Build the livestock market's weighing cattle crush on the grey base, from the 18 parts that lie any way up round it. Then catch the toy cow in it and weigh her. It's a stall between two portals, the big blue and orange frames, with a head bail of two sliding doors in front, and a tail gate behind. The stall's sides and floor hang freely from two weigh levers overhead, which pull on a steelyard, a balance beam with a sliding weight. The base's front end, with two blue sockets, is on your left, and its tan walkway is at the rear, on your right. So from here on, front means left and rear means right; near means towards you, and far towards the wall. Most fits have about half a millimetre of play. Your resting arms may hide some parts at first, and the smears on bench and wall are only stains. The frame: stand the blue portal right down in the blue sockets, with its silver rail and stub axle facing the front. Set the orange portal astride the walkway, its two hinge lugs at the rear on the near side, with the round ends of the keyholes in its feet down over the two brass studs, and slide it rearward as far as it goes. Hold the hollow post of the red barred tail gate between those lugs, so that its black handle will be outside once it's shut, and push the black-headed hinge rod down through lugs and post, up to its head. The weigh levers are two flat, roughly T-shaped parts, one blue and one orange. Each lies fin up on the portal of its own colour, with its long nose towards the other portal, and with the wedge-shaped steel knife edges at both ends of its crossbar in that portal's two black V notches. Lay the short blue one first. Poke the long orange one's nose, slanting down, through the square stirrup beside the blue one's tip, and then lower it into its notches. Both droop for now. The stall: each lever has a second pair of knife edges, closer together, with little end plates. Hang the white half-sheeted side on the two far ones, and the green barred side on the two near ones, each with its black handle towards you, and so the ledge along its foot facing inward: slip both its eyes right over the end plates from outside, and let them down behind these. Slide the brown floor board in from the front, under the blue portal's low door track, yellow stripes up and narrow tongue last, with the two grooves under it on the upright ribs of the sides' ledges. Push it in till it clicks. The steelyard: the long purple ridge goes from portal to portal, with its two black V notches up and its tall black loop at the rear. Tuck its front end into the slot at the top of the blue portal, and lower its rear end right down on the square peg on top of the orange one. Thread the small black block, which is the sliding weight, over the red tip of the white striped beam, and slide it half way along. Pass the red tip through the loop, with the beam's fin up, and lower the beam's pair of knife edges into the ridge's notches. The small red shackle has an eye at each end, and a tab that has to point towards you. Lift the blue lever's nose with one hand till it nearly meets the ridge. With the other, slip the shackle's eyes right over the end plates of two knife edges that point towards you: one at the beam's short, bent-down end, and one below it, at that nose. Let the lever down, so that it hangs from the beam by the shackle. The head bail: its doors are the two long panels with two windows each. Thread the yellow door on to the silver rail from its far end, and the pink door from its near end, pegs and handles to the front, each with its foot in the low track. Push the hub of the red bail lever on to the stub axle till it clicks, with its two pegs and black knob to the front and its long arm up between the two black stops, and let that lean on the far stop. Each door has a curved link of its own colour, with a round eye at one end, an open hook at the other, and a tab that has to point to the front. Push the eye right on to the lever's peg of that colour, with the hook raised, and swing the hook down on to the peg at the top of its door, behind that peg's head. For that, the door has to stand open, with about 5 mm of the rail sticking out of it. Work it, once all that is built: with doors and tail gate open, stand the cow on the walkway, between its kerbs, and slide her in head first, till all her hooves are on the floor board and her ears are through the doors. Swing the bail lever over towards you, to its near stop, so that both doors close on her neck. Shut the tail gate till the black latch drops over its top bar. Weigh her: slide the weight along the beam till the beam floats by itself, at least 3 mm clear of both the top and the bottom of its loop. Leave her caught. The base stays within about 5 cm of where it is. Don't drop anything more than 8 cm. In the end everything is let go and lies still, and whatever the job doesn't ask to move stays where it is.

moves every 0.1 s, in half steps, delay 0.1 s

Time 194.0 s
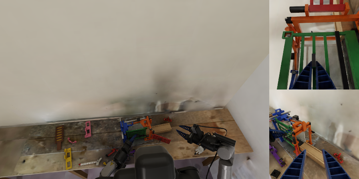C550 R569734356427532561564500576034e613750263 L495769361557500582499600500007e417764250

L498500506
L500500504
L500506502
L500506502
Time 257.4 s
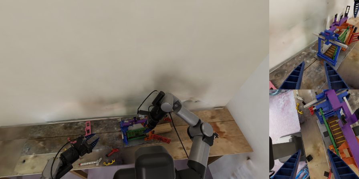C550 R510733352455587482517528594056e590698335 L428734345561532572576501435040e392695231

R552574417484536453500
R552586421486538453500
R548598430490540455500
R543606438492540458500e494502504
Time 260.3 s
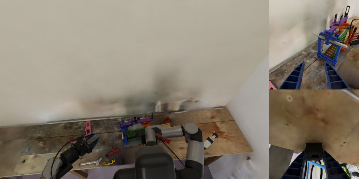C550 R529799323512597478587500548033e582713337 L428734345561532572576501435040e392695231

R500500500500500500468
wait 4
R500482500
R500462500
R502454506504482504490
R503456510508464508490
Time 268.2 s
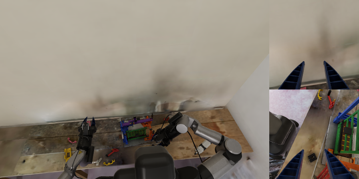C550 R526758339440579485457484589044e620702310 L410732380495508600599514504040e386718251

R507484510496508510500 L498586508472480491500
R509484512496510510500 L500590494466480490500
R509482512495510512500e505540486 L501592486462480490500
R513480513493510512500e505546482 L505584472458484490500
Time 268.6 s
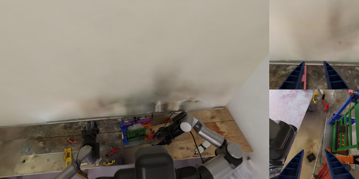C550 R528754341434574487464484592044e622707307 L408751380480532593598509518040e385717262

R515476517493512514500 L506576462457486488500
R517474517493514516500 L505564450456488490500
R521474519493516516500e507534472 L505558440456490490500
R525472519493518518500 L506550430457494488500
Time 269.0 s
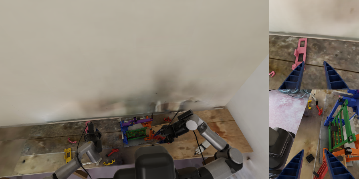C550 R531749344426567489473486595044e624714302 L409768370475562574596508526040e385714269

R525470519493520518500 L508544422457496488500
R531474522493520516500e504538468 L506536416458498490500
R535476522493522516500e498552470 L510532414461498488500
R535472524493526520500 L514530411459500488500
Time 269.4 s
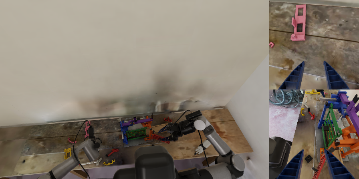C550 R537743347418557496487488599044e625720296 L411778353481585549596507526040e384705270

R541472524493526520500 L517528409459502488500
R553474527493532522500e494552452 L516524411459504486500e504448496
R561474529493540522500e487566445 L517522409459506484500e504460498
R575476526495550524500 L512514422459506484500
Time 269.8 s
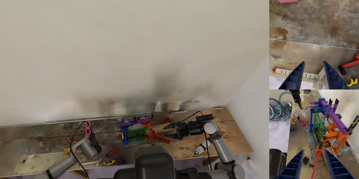C550 R546738352412545512510493599044e625729286 L415784333492597521598504520040e385698269

R585480522497556522500 L511514430457506482500
R585492514497558516500 L514506453463508480500
R580498506499558512500e467548398 L512502465467508482500
R558502499500546506500e466538422 L511500479477506487500
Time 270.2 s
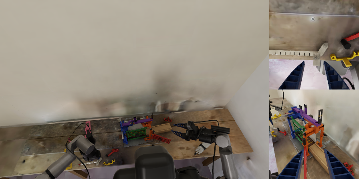C550 R562734357418533546549500587044e622738268 L417786319504599490599497514040e384702271

R538498496502532502500 L509498486483504489500
R518500497502514498500 L504498492490502494500
R506502498
hold
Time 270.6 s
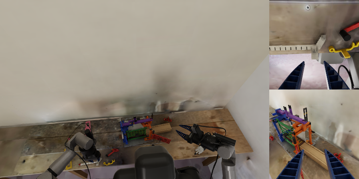C550 R569734356428532561564500577044e618742257 L418786316510597480599493512040e385708273

hold
L504520498
L506538494496500500500
L506544490
L506542492
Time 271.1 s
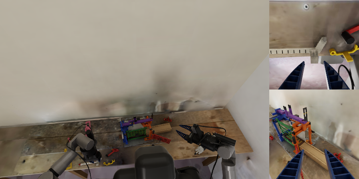C550 R569734356428532561564500576044e618742257 L419790316510597478599493512040e385711274

L504532492
L502522492
L502512496e500496502
L502506498e500492504
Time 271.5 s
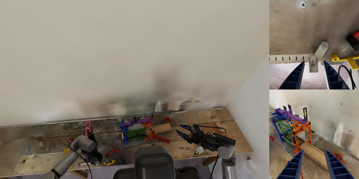C550 R569734356428532561564500576044e618742257 L420796314510597478599492512040e385714274

hold
hold
L498498500500500500460
L498498500500500500460
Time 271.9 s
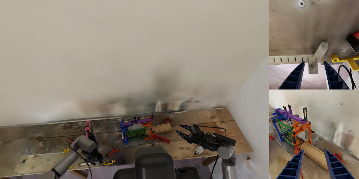C550 R569734356428532561564500576044e618742257 L420797314510597478599492512032e385713274

L500500500500500500476
L500500500500500500483
L500500500500500500483
L500500500500500500483
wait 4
R482492507490502507476 L500482500
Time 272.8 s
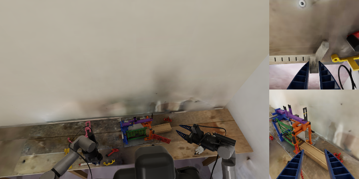C550 R569734356428532561564500576044e618742258 L420796314510597478599492512018e385713274

R465486514481504515476 L500466500
R430472529477504517487 L507446510508506496490
R406462541473504517500 L517436519514514491490
R386454542475500513500 L534422536525526481490
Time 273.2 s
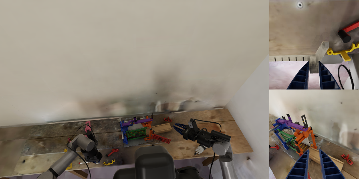C550 R560730362427532560567519571021e622736264 L422788316512597481599489509018e385706273

R382454544475500511500 L552414549535534474490
R388456538480500509500 L559412553537532476490
R396460535484500505500 L562416551533530480490
R413466528486500503500 L567420553531530482490
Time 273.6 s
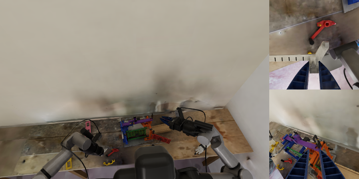C550 R537720371425535556566539564021e628719284 L433770326528596501594473481018e385693270

R431472527488500501500 L573420558531528482490
R441476523490502501500 L579416560533528480490
R445474521492502502500 L579416560533528480490
R441474519492500502500 L579418560535528482490
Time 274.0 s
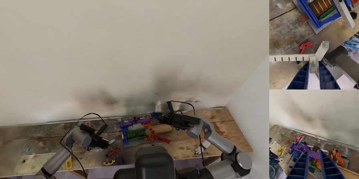C550 R522715376425539553566546559021e626704300 L448754338542589515584468456018e385696273

R439472521490500503500 L581418560535528482490
R425468522488502505500 L581418558537528480490
R413466524486504505500 L581418558539526480490
R391466525482502503500 L579418554543526480490
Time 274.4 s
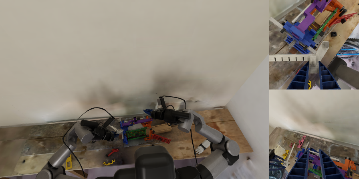C550 R509710381425542551566553553021e615704315 L465737351558577527568472432018e387705283

R376466528478504505500 L580416550547528478490
R373478526476506503500 L564426539545526478490
R377494524474506501500 L551438529545524478490
R405506519478504499500 L529462515535516484490
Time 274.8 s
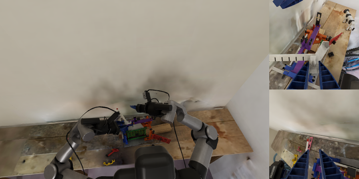C550 R485706386426548547567563540021e593702333 L479721360575556536549490413018e390713291

R433514517484504499500 L514480503525510489490
R469510512492504500500 L506490498512506495490
R492504504 L502500498e504516502
L500500500e504512504
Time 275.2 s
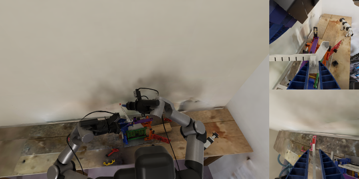C550 R473708389427553544567566533021e580700339 L482716361581545539543501410018e391719291

hold
hold
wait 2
R488508507
R475516515502500498500
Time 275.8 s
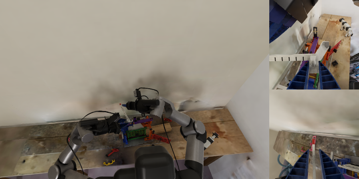C550 R473708389428553544568566532021e579700339 L482716361581545538543500410018e392720292

R467524518
R465524518
R473518513
R482512507
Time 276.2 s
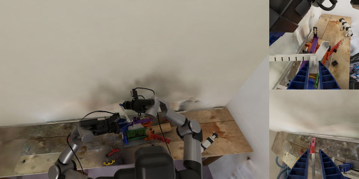C550 R467712393428553545568565532021e574701340 L482716361581545538543500410018e392720292

R492504504
hold
hold
hold
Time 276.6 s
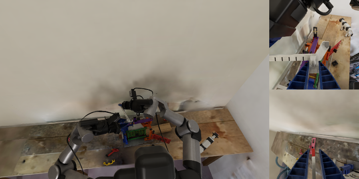C550 R466713394428553545568565532021e572702340 L482716361581545538543500410018e392720292

R498500500500500500479
R498500500500500500479
R500500500500500500493
R500500500500500500495
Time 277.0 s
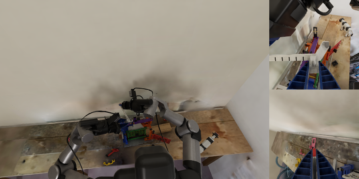C550 R466713394428553545568565533006e572702340 L482716361581545538543500410018e392720292

R500500500500500500495
R500500500500500500495
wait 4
L500500500500500500514
L500500500500500500512
L500502500500500500509
hold
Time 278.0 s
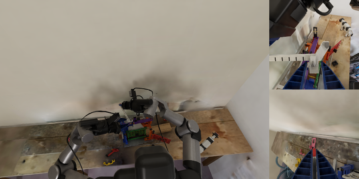C550 R466713394428553545568565533006e572702340 L482716361581545538543500410029e392720291

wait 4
L494496496
L486492491
L473486487
L463482482
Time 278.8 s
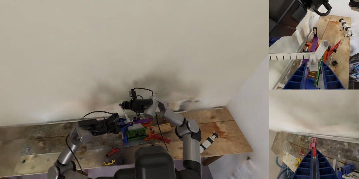C550 R466713394428553545568565533006e572702340 L480715360581544538542500409029e391720290

L461480484
L465482486
L480490493
L492498500
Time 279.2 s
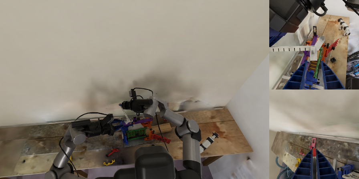C550 R466713394428553545568565533006e572702340 L474711357581544538542501409029e389719286

hold
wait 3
R512494507510498502495 L500496500498498496493
R521488513522496507495 L500490502499496490493
R545474526535492514495 L500484502501494484500
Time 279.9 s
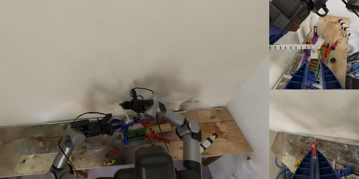C550 R467712395427549547567564537006e575704339 L473711357581543539544499410024e389719285

R562462533545488516495 L498484500499492480500
R580452542547490520495 L494486500497492474500
R584446544545490524495 L490486499498492468500
R580450540537492524495 L486494497496494464500
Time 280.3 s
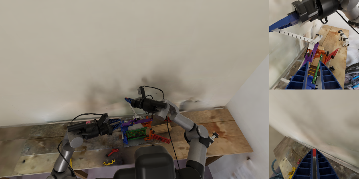C550 R479702402417522551554555564006e589713335 L472707358585530544548491413022e390726281

R574454540529494523495 L484500495494494464500
R565456531525494523495 L482506493492496464500
R561456529521494523495 L482510491492498464500
R561452517521492529495 L482518493490498463500
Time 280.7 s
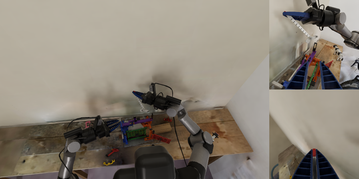C550 R492692408412496547541545579006e594723330 L469707356589509545546475415022e394741275

R566444509524490535495 L480522493488500461500e550574470
R547458476518494547495 L482524491488502463500e553570475
R529470445509496557495 L485526489488504463500
R492502419500500548495 L489528489486504463500
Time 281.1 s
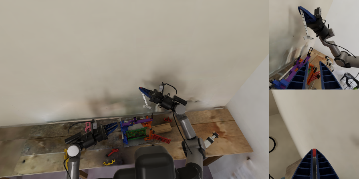C550 R502681405415464539524541588006e588738325 L465711354589488545536457417022e404754269

R472518416490506542495 L490532492484506465500
R456530416488508531495 L495532490486508465500
R456532426485510527495e468566424 L496530492486508465500
R459528440485508523495e493536450 L500526494484510467500
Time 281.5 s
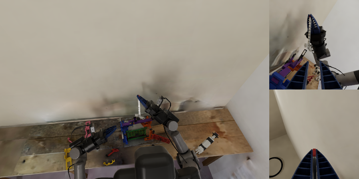C550 R497685391431445547517551584006e581757311 L463717352586470543519442421022e413763264

R464520450487508519495 L502524494484510467500
R466522464487508513495 L504520496484510467500
R462522464490506509495 L506516498484510469500
R467522472485510511495e484502507 L506508498487510475500
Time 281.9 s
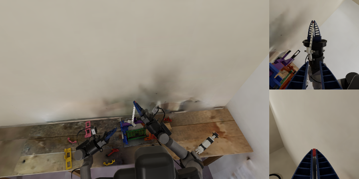C550 R492689383443442558516562577006e584758308 L464722351580456541499431428022e421768261

R469524478483512513495e462514498 L506504500489508479500
R471512485483512513495 L506502502491506484500e524510501
R478500493483512513495 L504500502493504488500
R486494491492506508495 L502500500496502494500
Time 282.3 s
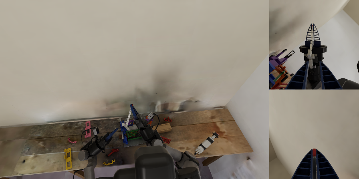C550 R487693381456445571518572567006e578760308 L464722351575448541485427434022e426770261

R492496492
hold
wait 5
L511490511500504498500
L523480521500506496500
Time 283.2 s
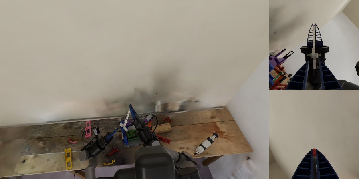C550 R485693380458446572517574565006e574761308 L465722352574447541483426435022e427771261

L533474524500504496500
L537474522
L529478511
L520484507
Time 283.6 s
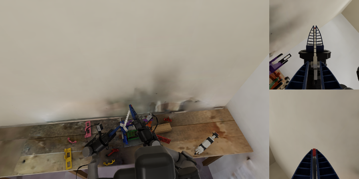C550 R485693380458446572517574565006e574761308 L471718356574446540480426436022e428771266

L510492504
L504496500
hold
hold
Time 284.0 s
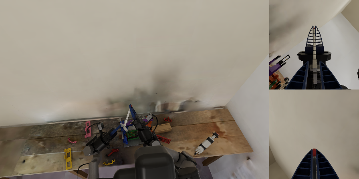C550 R485693380458446572517574565006e574761308 L472717357574445539480426436022e428771267

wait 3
L502498500500502500477
L502498500500502500477
L500500500500500500492
L500500500500500500492
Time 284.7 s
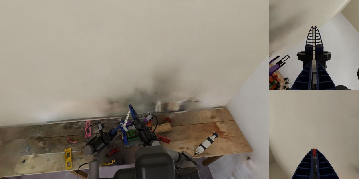C550 R485693380458446572517574565006e574761308 L473716357574445539480426435008e428771267

L500500500500500500492
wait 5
R500500500500500500514
R500500500500500500512
R500500500500500500509
hold
hold
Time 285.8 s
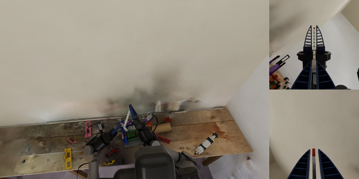C550 R485693380458446572517574565017e574761308 L473716357574445539480426435008e428771267

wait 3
R504504494
R509510488
R515520477
R520526469
R518526469
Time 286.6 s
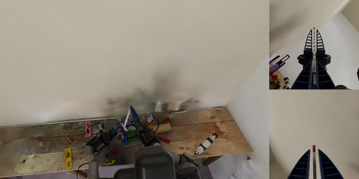C550 R488695376458445572517573566017e576762304 L473716357574445539480426435008e428771267

R517524471
R511516485
R504508496
hold
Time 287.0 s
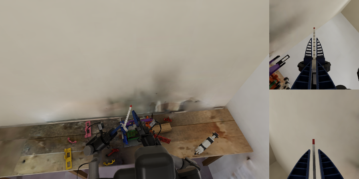C550 R490698372458446572517574565017e580764299 L473716357574445539480426435008e428771267

hold
hold
R506502496506496490537 L492494504500500502493
R512506491513494481537 L482488509500498504493
R535518482520494467523 L475478515499494514493
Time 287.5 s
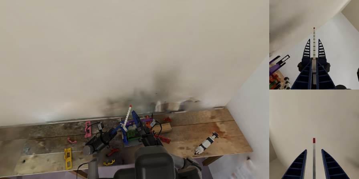C550 R491699371453445570519571568040e585762299 L472716357575446539480426436008e426770268

R549530472522492457500 L473474519501492522493
R559548475520494457500 L479470521504492530493
R561560477518496459500 L483470527504490536493
R563570481514500461500 L499476524508494540493
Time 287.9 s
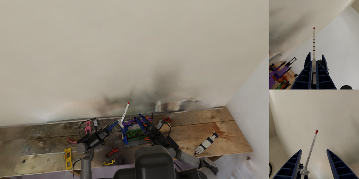C550 R500706365435451558531552579054e606751294 L466711362581460543497424435008e416764272

R561570479512500465500 L513484521508498540493
R564576469510500464500 L521492521510500541493
R566584463508500462500 L523494523512502541493
R568592455506502460500 L523496523512506539493
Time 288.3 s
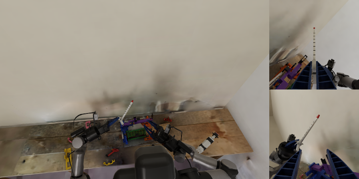C550 R513720359424464554542535584054e624730286 L469708366588482543520431430008e405753280

R571600449504502458500e534398456 L523496523512508537493e487450561
R567606443500502458500e522410457 L521498521514510537493e495452564
R565608443498504460500 L521496521516512537493
R559612445496504460500 L523502521516512535493
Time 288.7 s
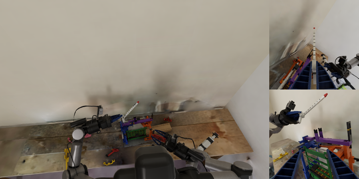C550 R527740348417486554551518584054e631710279 L473709371593504537533446422008e401742291

R553618449492506458500 L523506517516514535493
R546624458488508457500 L525512513516516535493
R538626464484508459500 L527514511518516533493
R529622477482508461500 L530520507518518533493
